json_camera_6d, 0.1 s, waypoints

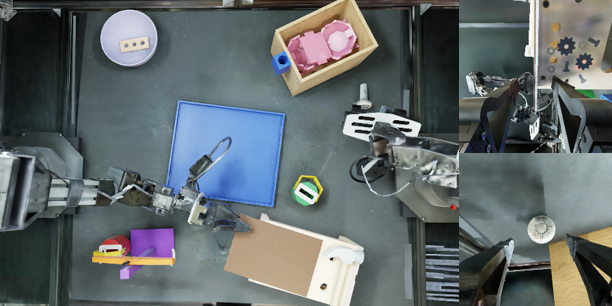R 321 -103 806, 10 -44 89, -99 -14 4, 58. L 31 149 713, 96 28 -5, 3 7 100, 37. Camera 853, -3 -7 -100
{"right": {"position": [0.321, -0.103, 0.806], "rotation": [-0.109, 0.887, 0.448, -0.989, -0.141, 0.040], "gripper": 0.058}, "left": {"position": [0.031, 0.149, 0.713], "rotation": [-0.288, 0.956, -0.064, 0.029, 0.075, 0.997], "gripper": 0.037}}

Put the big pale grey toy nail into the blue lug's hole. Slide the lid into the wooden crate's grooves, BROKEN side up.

{"right": {"position": [0.321, -0.108, 0.814], "rotation": [-0.094, 0.889, 0.447, -0.992, -0.123, 0.038], "gripper": 0.058}, "left": {"position": [0.030, 0.149, 0.712], "rotation": [-0.286, 0.956, -0.062, 0.025, 0.072, 0.997], "gripper": 0.035}}
